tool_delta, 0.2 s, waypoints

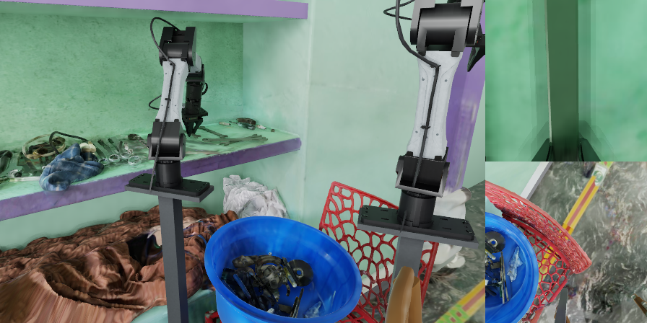R 482 47 877, 15 89 43, 93 2 -36, 98. L -197 326 1316, -15 97 19, 80 0 60, 13. Camera 343, 0 32 95, 100 0 0

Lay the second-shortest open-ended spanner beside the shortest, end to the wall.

R500500500 L503497505500501500487
